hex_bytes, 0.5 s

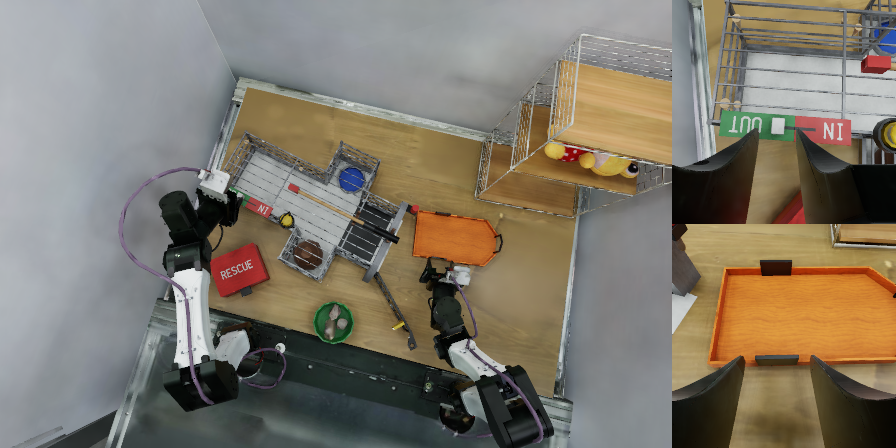R 302 1066 100, 16 27 95, 99 -2 -16, 60. L -259 921 254, 34 51 79, 92 -1 -39, 33. Camera 1117, 0 98 19, 100 0 0

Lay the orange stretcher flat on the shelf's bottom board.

72981C87A7EB7E07EF423800800800800800800956
